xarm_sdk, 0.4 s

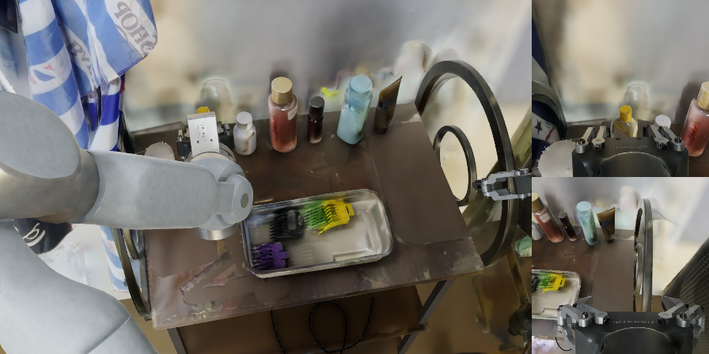R 429 -226 227, 57 8 -82, 13 -99 -1, 102. L 643 225 149, 84 5 -54, 5 -100 0, 39. Camera -10 184 957, 55 -6 -84, -11 -99 0
right.set_servo_cartesian([428.8, -226.4, 226.6, -179.6, -35.3, 7.3])
right.set_gripper_position(850)
left.set_servo_cartesian([643.4, 225.0, 149.2, -179.5, -57.6, 2.7])
left.set_gripper_position(330)

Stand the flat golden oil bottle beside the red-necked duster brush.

left.set_servo_cartesian([665.7, 224.6, 134.1, -180.3, -57.0, 2.8])
left.set_gripper_position(322)
